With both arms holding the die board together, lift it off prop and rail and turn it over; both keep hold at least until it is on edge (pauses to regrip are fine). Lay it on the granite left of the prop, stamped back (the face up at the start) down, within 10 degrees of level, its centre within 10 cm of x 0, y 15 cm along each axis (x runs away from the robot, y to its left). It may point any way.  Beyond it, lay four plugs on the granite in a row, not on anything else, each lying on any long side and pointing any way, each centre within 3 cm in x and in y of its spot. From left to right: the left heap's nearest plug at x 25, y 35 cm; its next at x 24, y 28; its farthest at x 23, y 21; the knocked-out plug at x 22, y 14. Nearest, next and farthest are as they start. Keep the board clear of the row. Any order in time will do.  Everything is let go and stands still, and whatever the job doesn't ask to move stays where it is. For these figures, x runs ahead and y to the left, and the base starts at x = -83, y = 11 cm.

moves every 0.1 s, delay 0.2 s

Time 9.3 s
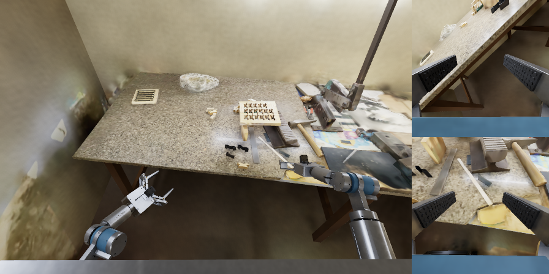C545 R601692400499568573600501500092e605643257 L458695376540544581563551441092e406645227 E500545

L526491487512508508500e506498488
L524490487512507508500e506498488
L521490488511506508500e507498489
L519490488511505509500e506498489
L518490488512504509500e506498489
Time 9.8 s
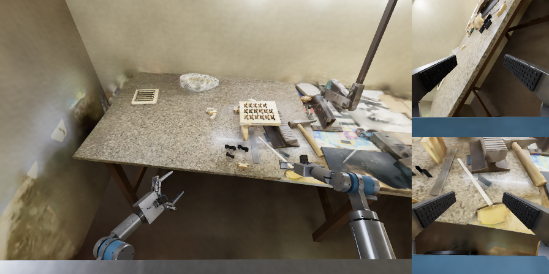C545 R601692400499568573600501500092e605643257 L472688371547532582542574448092e409644222 E500545

L516490489512504509500e506497490
L513492489510503508500e506497490
L511492490509502508500e506497490
L510492491509501508500e506497491
L508493491509500508500e506497491
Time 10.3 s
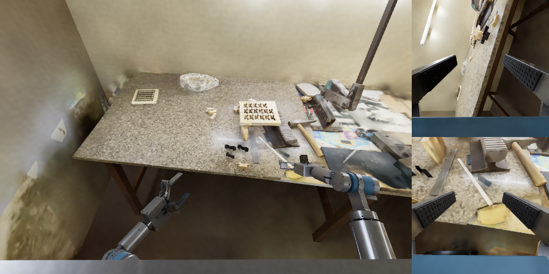C545 R601692400499568573600501500092e605643257 L481681366549521585523590464092e412643217 E500545

L506494492508500507500e505497492
L505495493507500507500e504498493
L504496493506499507500e505497493
L503497493505499507500e504498493
L503497494504499505500e502498494
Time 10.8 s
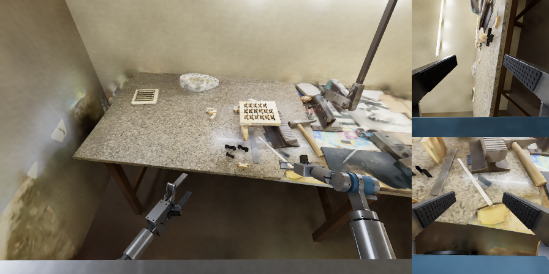C545 R601692400499568573600501500092e605643257 L485676362546514588509598480092e414642213 E500545

L502499495504499504500e502498495
L501500495503499503500e502498496
L501500495502499504500e502498496
L500501497e502499497
L500502498500500500500e501499498
